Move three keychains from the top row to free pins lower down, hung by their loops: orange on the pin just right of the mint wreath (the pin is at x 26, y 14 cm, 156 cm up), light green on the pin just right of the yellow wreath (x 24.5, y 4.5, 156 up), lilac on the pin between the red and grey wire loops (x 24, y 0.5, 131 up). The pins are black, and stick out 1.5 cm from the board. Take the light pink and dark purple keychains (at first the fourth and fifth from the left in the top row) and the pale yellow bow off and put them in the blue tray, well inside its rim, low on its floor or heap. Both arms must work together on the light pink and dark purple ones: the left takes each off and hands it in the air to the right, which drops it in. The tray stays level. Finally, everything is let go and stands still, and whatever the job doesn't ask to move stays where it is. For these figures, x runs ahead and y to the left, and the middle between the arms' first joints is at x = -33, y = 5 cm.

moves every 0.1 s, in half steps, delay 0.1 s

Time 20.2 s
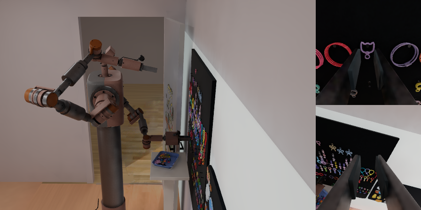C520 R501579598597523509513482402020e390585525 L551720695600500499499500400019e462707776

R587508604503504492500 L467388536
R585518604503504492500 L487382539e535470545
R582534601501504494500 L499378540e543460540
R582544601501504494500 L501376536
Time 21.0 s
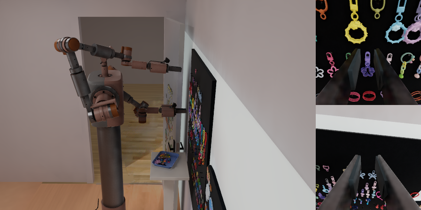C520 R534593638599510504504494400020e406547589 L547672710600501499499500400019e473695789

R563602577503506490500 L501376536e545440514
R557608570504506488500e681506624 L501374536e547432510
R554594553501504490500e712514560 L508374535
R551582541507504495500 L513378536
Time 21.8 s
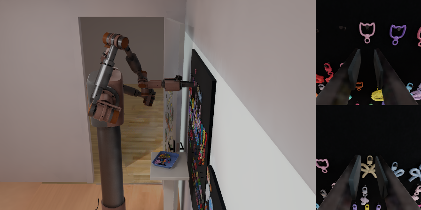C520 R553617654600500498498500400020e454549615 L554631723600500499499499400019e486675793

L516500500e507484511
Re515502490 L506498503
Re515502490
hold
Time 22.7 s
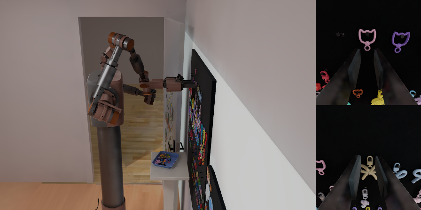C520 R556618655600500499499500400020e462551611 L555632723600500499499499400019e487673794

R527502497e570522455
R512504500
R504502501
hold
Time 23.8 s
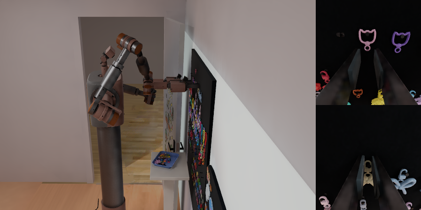C520 R560618654600500498498500400010e470554606 L555632723600500499499499400019e487673794

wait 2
R500498500
R500494500
R488494498e523508475
R478496499e528510471
R460524501
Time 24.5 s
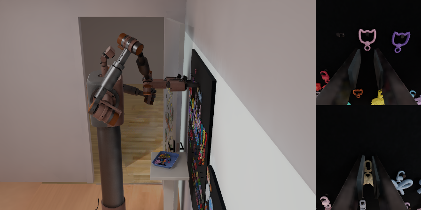C520 R558617654600500498498500400009e473555605 L555632723600500499499499400019e487673794

R445546503
R442588511501502520500e546532518
R444618515507506541500e566544501
R454634516511510552500
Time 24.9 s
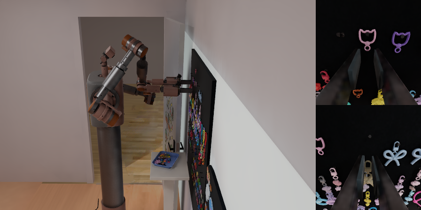C520 R547633656599514496496502400009e480560607 L555632723600500499499499400019e487673794

R459636519511510552500
R463636519511510552500
R463636517511510554500e576570486
R463636517511510554500e579580482
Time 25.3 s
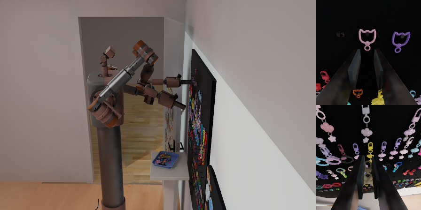C520 R539661659586550492487506401009e493572606 L555632723600500499499499400019e487673794

R461638517511510554500
R462636515511510554500
R462636515511512554500
R462636515511512554500
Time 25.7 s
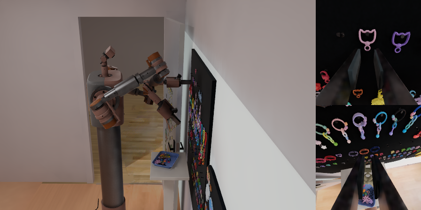C520 R531689662561579491477507403009e507589602 L555632723600500499499499400019e487673794

R461636517511512554500
R462636515509512554500
R462636515511512554500
R466636514511512552500
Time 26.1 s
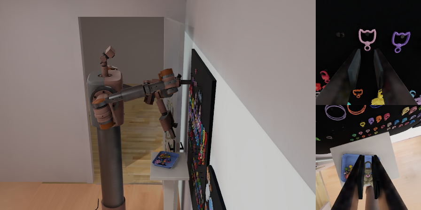C520 R523716667526596495469503405009e517611597 L555632723600500499499499400019e487673794

R470638510509512552500
R479630505504508531500
R485620504501506508500
R490588503
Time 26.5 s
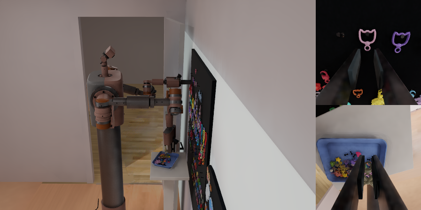C520 R519742668504600498463500407009e521632595 L555632723600500499499499400019e487673794

R492562501
R498530500
R498510500
hold
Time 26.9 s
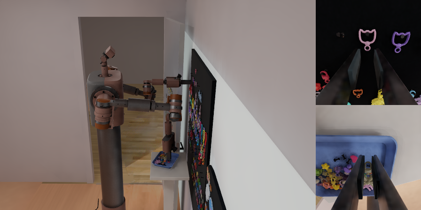C520 R518750668504600498464499407009e521639597 L555632723600500499499499400019e487673794

hold
R499518506 L510500499
R500536512 L520500499
R499540510 L522500501
R499536504 L520500501
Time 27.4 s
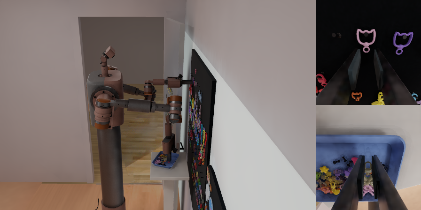C520 R518755670504600498463500407009e520641599 L558632722600500498498499400019e487672795

R498522500 L512500502
R498508500 L504500502e503490508
Le503490506
hold
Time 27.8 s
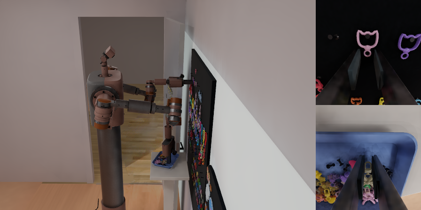C520 R517758670503600498463499407009e520644600 L560631723600500499499499400019e488671795

hold
hold
R500500500500500500515 L500500500500500500481
R502500500500500500515 L500500500500500500481
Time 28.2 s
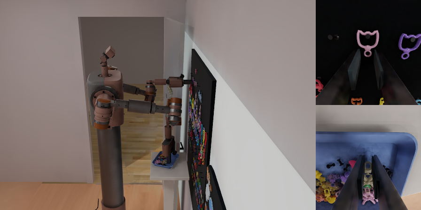C520 R517758670503600498463499407018e520644600 L560631723600500499499499400007e488671796

R500500500500500500506 L500500500500500500493
L500500500500500500493
L500500500500500500493
hold
R500484500 L498496500
R500468500 L498492500
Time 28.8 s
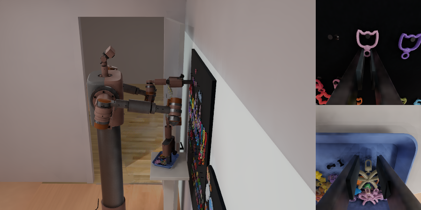C520 R518757670504600498464499407024e520642599 L560631723600500499499499400007e488671796

R503434494 L488492500
R504408488 L476494501
R507398493505484491500 L460518495
R510398499509466479500 L451540492e492520499
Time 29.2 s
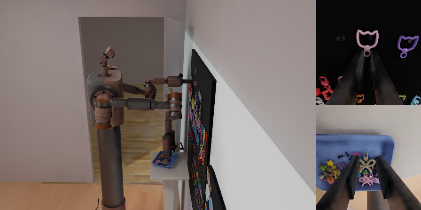C520 R518741668506600499468501405024e520632595 L556631724600500500500499400007e487671797

R509404505510452471500 L449572471519512496493e482526528
R511406509510444467500 L454592454538524491493
R512408514510442467500 L463606447544528490493
R512406514512444467500 L467608443544528490493
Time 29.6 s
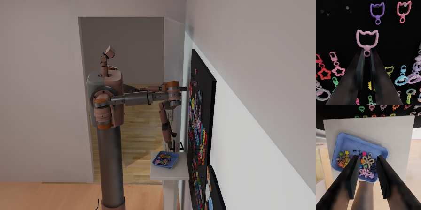C520 R520722670525596512508511401024e518615589 L546647715599496485486519403007e484676802

R512406516512444467500e474420452 L469608444542526489493
R512406516512444467500e470424448 L469608444542526489493
R512406514512444467500 L469608444542526489493e482516528
R511408511512446467500 L469608446542526487493e485512520
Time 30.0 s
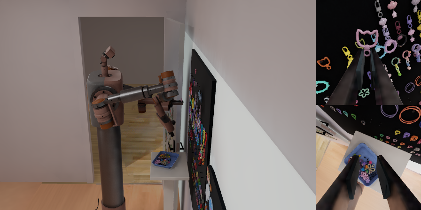C520 R522703675536586535551512415024e513602578 L539668702593495464471549418007e481678809

R512412514512446467500 L474596452538524491493
R512416516512446467500 L477582457533520492493
R516426518512456473500 L484558470523514493493
R518434520509464479500e469468462 L489542478515510496493
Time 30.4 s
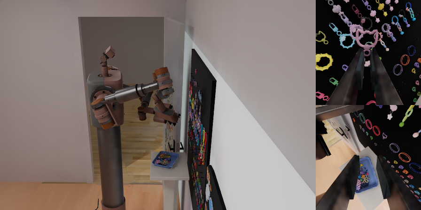C520 R524686679537574556582503443024e507594565 L534685693587499450464567436007e480679811

R519450527506482489500e480466495 L495520489508504499493
R522462529 L498506498
R512482520 Le494510503
R505494507 Le494510503
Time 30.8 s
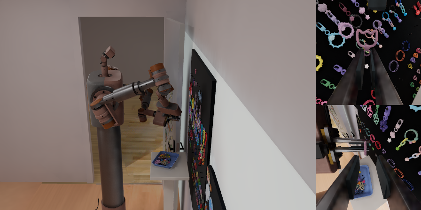C520 R529679683536571560586500449024e504590563 L534687692586500449464570439007e480678811

hold
hold
hold
R502506514
R506512529
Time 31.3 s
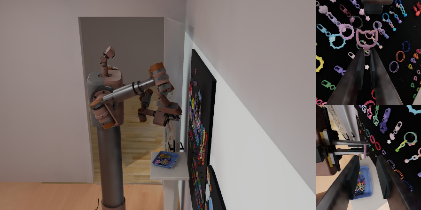C520 R529679684536571560586500449024e505590565 L534687692586500449463570439007e480679811

R506516529
R507516523
R508518517
R508518515
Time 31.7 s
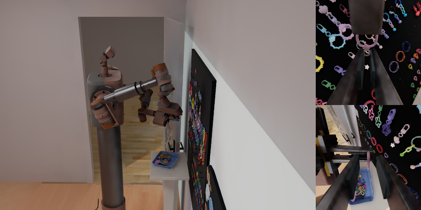C520 R530682689536571560586500449024e507592570 L534687692586500449463570439007e480679811

R505510509
R501504504
hold
hold
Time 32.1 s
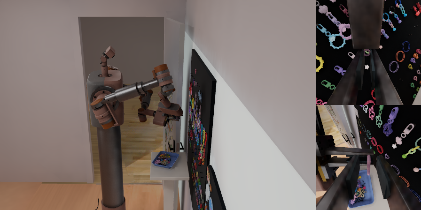C520 R531683690536571560586500449024e509593571 L534687692586500449463570439007e480679811

hold
R500500500500500500476
R500500500500500500476
R500500500500500500495
hold
